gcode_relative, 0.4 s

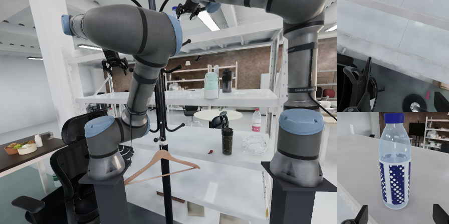R 578 22 966, 85 42 -32, 44 -90 -1, 87. L 373 429 622, 48 0 -88, 1 -100 1, 87. Camera -565 -1 588, 97 14 -21, 13 -99 -7

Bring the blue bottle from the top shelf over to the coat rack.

T1 G91 G1 X7.0 Y6.8 Z5.0 A-0.2 B-0.5 C-0.9 S87.3
T2 G91 G1 X0.0 Y0.0 Z0.0 A0.0 B0.0 C0.0 S87.4
